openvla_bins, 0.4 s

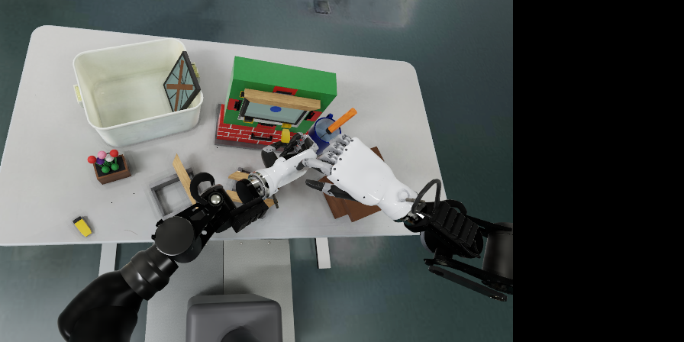R 83 8 536, -86 22 46, -49 -59 -64, 34, tips -65 119 176, -73 174 192, -67 123 143, -86 121 132, -107 126 124. L 66 -61 704, -9 -55 83, 98 9 16, 16, tips 31 117 190, 33 171 200, 40 128 150, 61 130 141, 82 136 135. Camera 748, 20 -31 -93

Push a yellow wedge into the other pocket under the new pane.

128 128 128 128 128 128 109 128 128 128 128 128 128 128 128 128 128 128 128 128 128 128 129 113 132 144 130 130 0 128 128 128 128 128 128 128 128 128 128 128 128 128 128 128
